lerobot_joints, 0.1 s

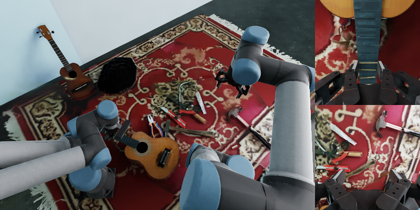R joints -204 -116 116 -88 -91 17, 324 -310 317, -4 -1 -100, -65 -76 3, 85. L joints -239 -128 154 -111 -83 57, 230 249 95, 6 14 -99, -90 44 0, 35. Camera -144 8 968, 53 0 -85, -2 -100 -2
{"right_j1.pos": -203.7, "right_j2.pos": -116.2, "right_j3.pos": 116.1, "right_j4.pos": -88.1, "right_j5.pos": -91.1, "right_j6.pos": 17.0, "right_grip.pos": 100, "left_j1.pos": -239.1, "left_j2.pos": -127.6, "left_j3.pos": 153.9, "left_j4.pos": -111.2, "left_j5.pos": -82.7, "left_j6.pos": 56.7, "left_grip.pos": 41}

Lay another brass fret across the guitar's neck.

{"right_j1.pos": -203.7, "right_j2.pos": -116.2, "right_j3.pos": 116.1, "right_j4.pos": -88.1, "right_j5.pos": -91.1, "right_j6.pos": 17.0, "right_grip.pos": 100, "left_j1.pos": -239.0, "left_j2.pos": -127.5, "left_j3.pos": 153.4, "left_j4.pos": -111.0, "left_j5.pos": -82.7, "left_j6.pos": 57.0, "left_grip.pos": 59}
